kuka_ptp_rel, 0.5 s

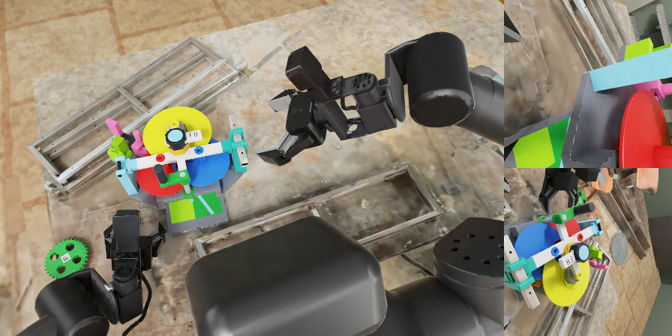R joints -55 -73 32 -136 -98 56 -2, 389 -115 327, 43 69 -58, 85 -53 0, 107. L joints 149 112 112 -134 68 17 55, 406 175 85, 83 -12 -55, -26 -95 -17, 85. Camera 12 44 877, 48 -18 -86, -35 -94 0

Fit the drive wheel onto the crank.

L: PTP_REL {A1 -5.94, A2 -9.93, A3 3.19, A4 2.01, A5 7.96, A6 9.60, A7 -17.40}
L: GRIP(94.9)
